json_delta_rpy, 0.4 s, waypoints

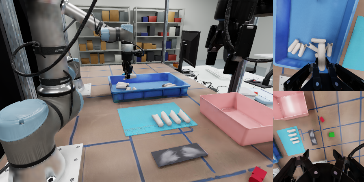R 496 -461 350, -7 1 -100, -21 -98 0, 87. L 378 227 137, -1 0 -100, 22 -97 -1, 29. Camera 213 -791 448, 20 90 -37, 98 -22 1

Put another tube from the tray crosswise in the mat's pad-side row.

{"right": {"position": {"x": 0.1, "y": 0.2, "z": 0.1}}, "left": {"position": {"x": 40.3, "y": -75.6, "z": 0.1}, "rotation": {"roll": 0.0, "pitch": -0.1, "yaw": -24.6}, "grip": 0.00}}
